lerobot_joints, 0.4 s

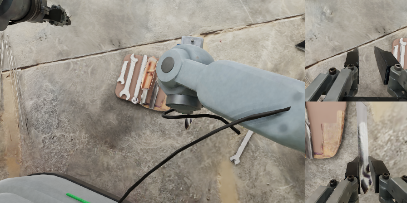R joints -3 62 -83 89 132 -21 51, 330 -87 69, 0 0 -100, 22 -97 0, 15. L joints -3 -29 74 -111 -129 13 -57, 397 249 202, 26 4 -97, 13 -99 0, 22. Camera 203 -148 855, 13 19 -97, 36 -92 -13
{"right_j1.pos": -2.9, "right_j2.pos": 62.0, "right_j3.pos": -83.2, "right_j4.pos": 89.2, "right_j5.pos": 131.7, "right_j6.pos": -20.7, "right_j7.pos": 51.4, "right_grip.pos": 15, "left_j1.pos": -3.3, "left_j2.pos": -29.2, "left_j3.pos": 73.7, "left_j4.pos": -111.1, "left_j5.pos": -128.6, "left_j6.pos": 13.2, "left_j7.pos": -56.7, "left_grip.pos": 22}

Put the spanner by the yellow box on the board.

{"right_j1.pos": -4.1, "right_j2.pos": 71.5, "right_j3.pos": -79.3, "right_j4.pos": 78.1, "right_j5.pos": 137.2, "right_j6.pos": -20.2, "right_j7.pos": 53.8, "right_grip.pos": 0, "left_j1.pos": -3.3, "left_j2.pos": -29.2, "left_j3.pos": 73.7, "left_j4.pos": -111.1, "left_j5.pos": -128.6, "left_j6.pos": 13.2, "left_j7.pos": -56.7, "left_grip.pos": 21}
